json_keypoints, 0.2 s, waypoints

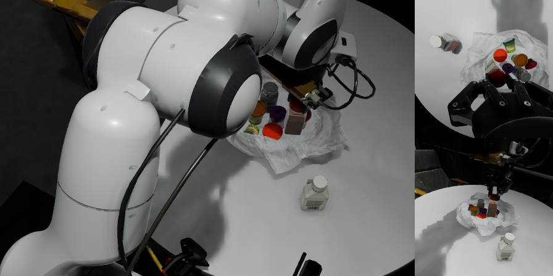R 631 -70 171, -3 1 -100, 37 93 -1, 43. Camera -90 -233 1101, 48 27 -83, 48 -87 0
{"arm": {"points": [634.0, -71.0, 291.1, 618.9, -99.6, 171.4, 642.3, -41.0, 171.0]}}

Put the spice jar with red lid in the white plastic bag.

{"arm": {"points": [637.0, -76.9, 292.9, 628.9, -94.4, 172.9, 643.6, -59.3, 172.8]}}
